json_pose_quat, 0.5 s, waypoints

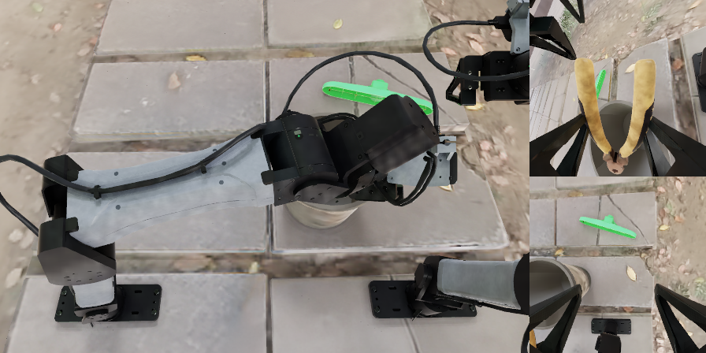R 273 -346 304, 46 2 -89, 2 -100 -1, 98. L 174 -192 273, 48 -62 -62, -82 -8 -56, 69. Camera -91 8 712, 46 -1 -89, -1 -100 1
{"right": {"position": [0.273, -0.346, 0.304], "rotation": [0.009, -0.971, -0.007, -0.237], "gripper": 0.098}, "left": {"position": [0.174, -0.192, 0.273], "rotation": [0.026, 0.591, -0.677, 0.438], "gripper": 0.069}}

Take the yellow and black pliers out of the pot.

{"left": {"position": [0.174, -0.142, 0.303], "rotation": [-0.073, 0.485, -0.770, 0.407], "gripper": 0.028}}
